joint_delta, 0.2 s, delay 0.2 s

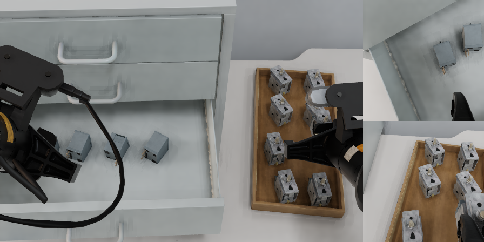R joints 10 115 -52 19 -24 -14, 471 -222 117, 80 6 -59, 8 -100 1, 22. L joints -31 94 -64 14 38 -9, 371 163 220, 50 -7 -86, -38 -91 -15, 32. Camera -1 -3 765, 60 -1 -80, -1 -100 1

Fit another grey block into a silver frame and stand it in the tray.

R496500499493510501478 L518549501505465345501
